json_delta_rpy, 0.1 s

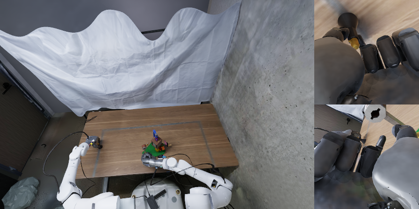R 421 64 128, 95 26 -17, 25 -96 -8, 18, tips -67 -151 218, -66 -177 218, -31 -144 124, -10 -148 121, 4 -149 111. L 571 515 46, -2 0 -100, 96 28 -1, 16, tips -48 147 223, -46 173 224, -23 143 133, -4 147 129, 11 154 118. Camera -90 -40 1311, 67 -1 -75, -6 -100 -3

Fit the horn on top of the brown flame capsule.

{"right": {"position": {"x": -2.6, "y": -1.4, "z": 0.7}, "rotation": {"roll": 0.9, "pitch": 1.1, "yaw": 0.0}, "grip": 0.32, "thumb": {"thumb_x": -1.8, "thumb_y": 3.0, "thumb_z": 1.0}, "index": {"index_x": -1.5, "index_y": -3.7, "index_z": 1.2}}, "left": {"position": {"x": -0.1, "y": -0.3, "z": 2.9}, "grip": 0.00}}
